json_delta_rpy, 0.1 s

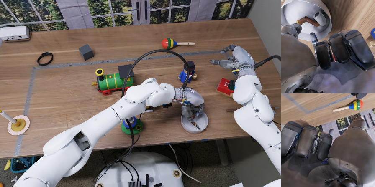R 538 -396 209, 55 31 -77, -53 85 -4, 55, tips -51 -137 228, -47 -203 229, -17 -148 123, 4 -150 118, 19 -160 112. L 363 -280 46, -27 -5 -96, 64 -75 -14, 23, tips -66 144 222, -67 177 223, -34 144 125, -13 145 122, 3 153 113. Camera 44 12 879, 50 -9 -86, -17 -98 0

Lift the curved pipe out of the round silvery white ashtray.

{"right": {"grip": 0.60}, "left": {"position": {"x": -2.9, "y": -0.1, "z": -6.7}, "rotation": {"roll": -0.2, "pitch": 0.0, "yaw": 0.1}}}
